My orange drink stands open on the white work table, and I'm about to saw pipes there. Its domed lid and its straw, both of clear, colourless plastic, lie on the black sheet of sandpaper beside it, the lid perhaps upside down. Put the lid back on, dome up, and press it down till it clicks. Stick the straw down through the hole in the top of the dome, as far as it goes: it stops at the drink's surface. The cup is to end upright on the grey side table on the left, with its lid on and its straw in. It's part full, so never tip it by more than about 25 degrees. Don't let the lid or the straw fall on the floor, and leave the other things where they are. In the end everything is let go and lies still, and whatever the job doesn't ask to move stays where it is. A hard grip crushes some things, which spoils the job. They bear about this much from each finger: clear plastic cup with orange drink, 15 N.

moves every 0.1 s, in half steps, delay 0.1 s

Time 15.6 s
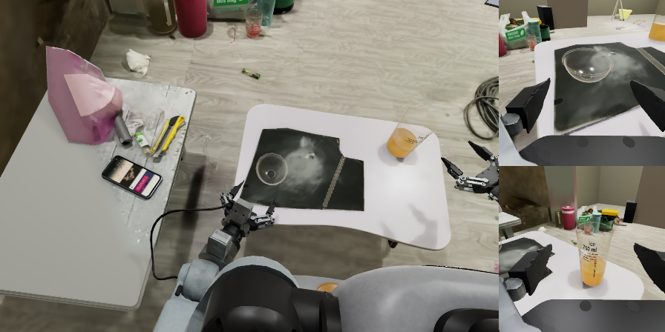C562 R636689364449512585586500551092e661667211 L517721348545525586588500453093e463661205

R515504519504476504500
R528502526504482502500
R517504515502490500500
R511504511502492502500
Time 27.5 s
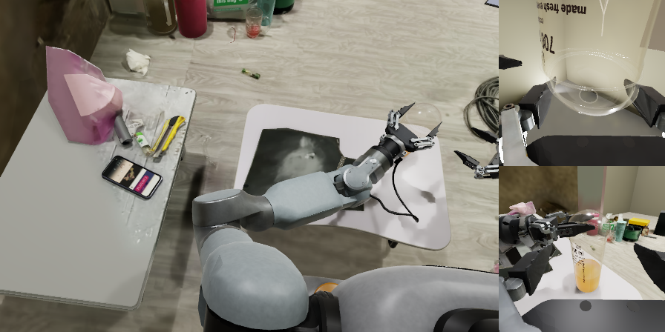C562 R642689371427505568568500573092e669667236 L627689390574486566434500575080e491675305

L498510500
L496512498
L496518498
L496522498
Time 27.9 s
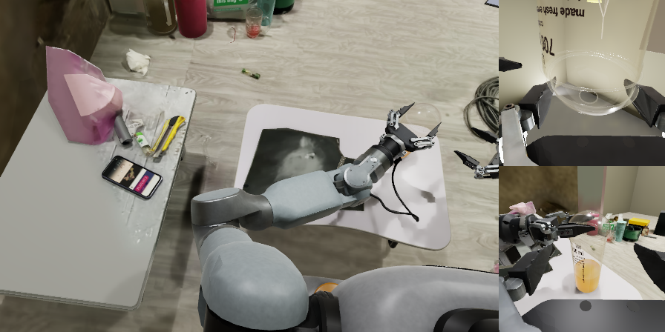C562 R642689371427505568568500573092e669667236 L627690390574488566434500575080e491675306

L496526496
L496530496
L496534496
L494538494
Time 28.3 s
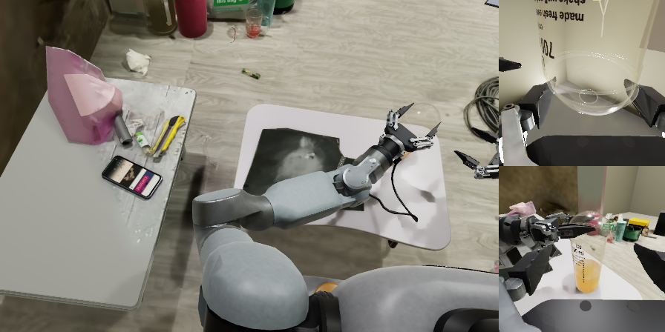C562 R642689371427505568568500573092e669667236 L627690391574487566434500575080e491675305

L494542494
L494546494496498504500
L500500500500500500500
L500500500
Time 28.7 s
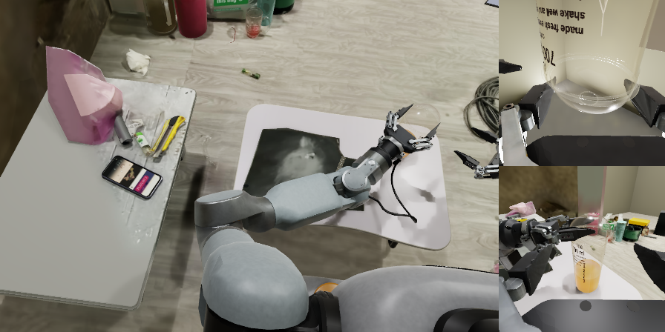C562 R642689371427505568568500573092e669667236 L627691391574485566433500574080e492676305

L498506500
L498506500
L498502500
L498496500
L498492500
